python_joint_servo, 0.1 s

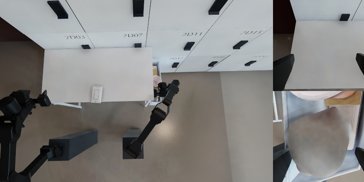R joints -36 162 113 -55 -23 -39, 381 -444 -163, 6 45 -89, 1 -89 -45, 86. L joints 0 69 73 -44 1 -1, 348 246 283, 76 -2 -65, 0 -100 2, 86. Camera 200 -286 1119, 17 0 -99, -3 -100 -1
right.servo_j([-0.627, 2.819, 1.969, -0.963, -0.407, -0.678])
right.gripper.move(0.086)
left.servo_j([-0.004, 1.206, 1.275, -0.775, 0.012, -0.016])
left.gripper.move(0.086)

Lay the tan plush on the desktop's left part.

right.servo_j([-0.625, 2.834, 1.971, -0.948, -0.408, -0.670])
